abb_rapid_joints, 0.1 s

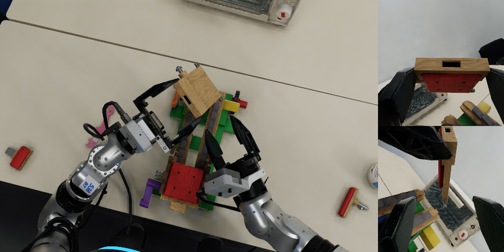R joints -71 -81 85 -33 29 -11 -40, 311 -59 198, 77 63 12, 39 -61 69, 55. L joints -35 28 -12 -30 -20 21 -9, 334 9 239, 67 -68 29, -60 -73 -32, 68. Camera 143 -40 808, 25 6 -97, 23 -97 0
T_ROB_R: MoveAbsJ [-70.6,-80.9,84.7,-33.4,29.4,-11.3,-39.8], vmax, fine, tool0;
T_ROB_R: g_MoveTo 54.9;
T_ROB_L: MoveAbsJ [-35.3,27.5,-11.9,-29.8,-20.1,21.3,-9.3], vmax, fine, tool0;
T_ROB_L: g_MoveTo 68.0;

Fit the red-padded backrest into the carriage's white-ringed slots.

T_ROB_R: MoveAbsJ [-70.9,-81.1,84.4,-34.1,28.5,-11.4,-40.0], vmax, fine, tool0;
T_ROB_R: g_MoveTo 54.3;
T_ROB_L: MoveAbsJ [-35.4,27.4,-12.2,-29.6,-19.8,21.0,-9.3], vmax, fine, tool0;
T_ROB_L: g_MoveTo 27.4;
